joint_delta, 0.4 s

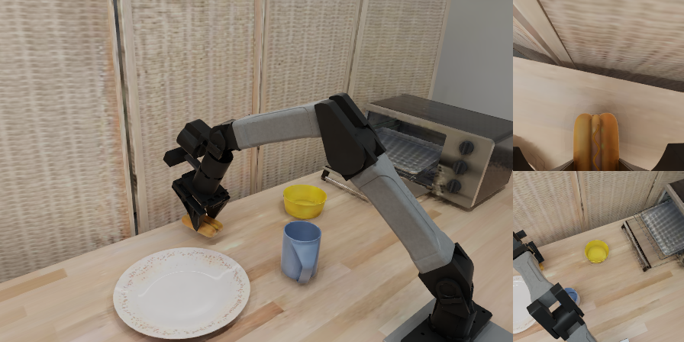R joints 20 137 116 -41 3 6, 507 182 49, 46 11 -88, 23 -97 0, 44. Camera -177 596 557, 70 -58 -42, -62 -78 4

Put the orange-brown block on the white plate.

R507467486484510513494
